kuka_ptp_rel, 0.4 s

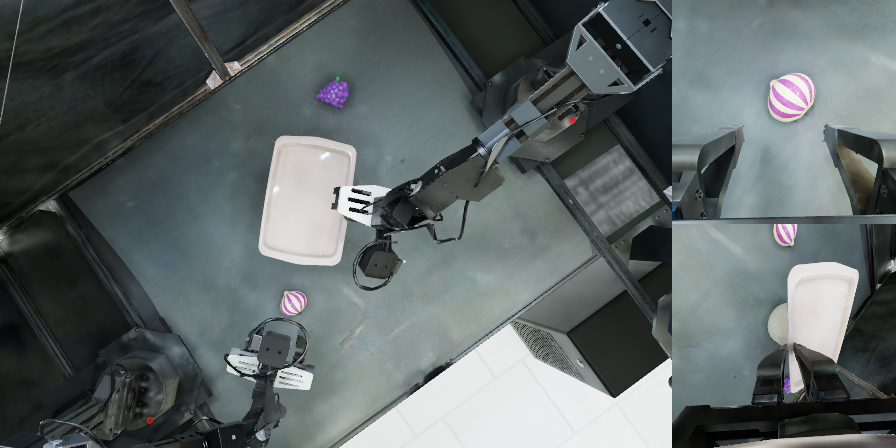R joints 4 3 22 -26 44 -27, 47 -41 135, 28 38 -88, 62 63 46, 6. L joints -43 1 53 58 50 -129, -65 193 48, 44 -48 -76, -75 -66 -2, 61. Camera -18 26 1007, 6 -4 -100, -57 -82 0

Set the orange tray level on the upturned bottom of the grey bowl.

R: PTP_REL {A1 0.10, A2 0.48, A3 0.37, A4 -0.49, A5 -0.75, A6 0.75}
R: GRIP(35.8)
L: PTP_REL {A1 3.35, A2 1.89, A3 -0.63, A4 2.84, A5 -2.31, A6 -0.15}
